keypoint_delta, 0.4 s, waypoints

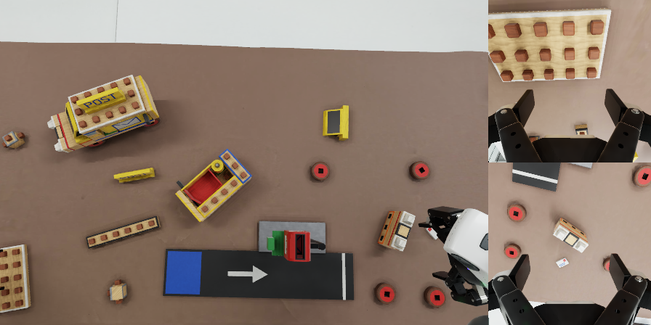R 354 587 -68, 0 100 1, -19 -1 98, 87. L -569 805 -139, 27 96 6, -14 -2 99, 84. Camera 878, 2 99 15, 100 -2 0

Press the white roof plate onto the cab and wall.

R499500502501500496499500504 L496523501491504501500500493
